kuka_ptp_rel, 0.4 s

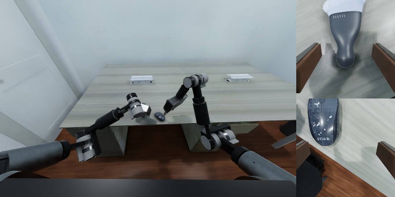R joints 150 -101 -103 -82 15 127 -11, 594 -149 93, 21 16 -97, 61 -79 0, 74. L joints -128 -106 152 -89 -10 101 -45, 624 36 34, 39 -17 -91, -39 -92 0, 56. Torso joints 495. Base. Head 0 42. Camera 131 -1 625, 75 1 -66, 1 -100 0

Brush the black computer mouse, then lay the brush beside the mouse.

L: PTP_REL {A1 0.68, A2 0.25, A3 0.37, A4 0.55, A5 0.44, A6 -1.04, A7 0.00}
L: GRIP(55.5)
